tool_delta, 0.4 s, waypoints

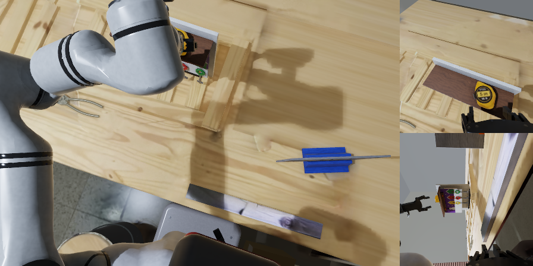R 50 768 -112, -47 6 88, 3 100 -5, 17. L -56 504 307, -1 87 50, 100 -1 4, 61. Camera 794, 0 97 22, 100 0 0

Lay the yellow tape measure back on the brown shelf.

R500500500500500500501 L501499499500500500501
